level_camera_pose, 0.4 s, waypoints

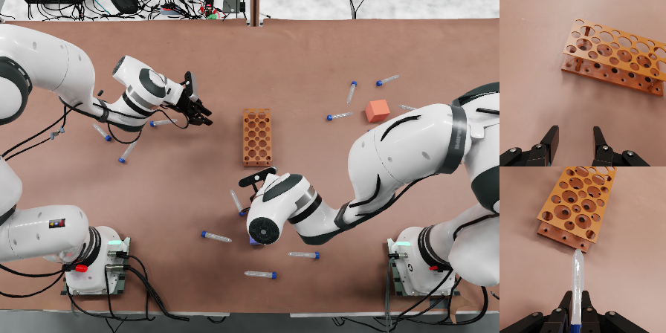R 61 958 283, 11 83 55, 90 -32 29, 13. L -163 975 553, 63 77 -6, 16 -20 -97, 42. Camera 1045, -1 94 35, 100 1 0
R515740321511583555590468529013 L459744388563577494516480403042

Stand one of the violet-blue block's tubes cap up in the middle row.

R514726339521577560554440559000 L439742382545589489533472410042
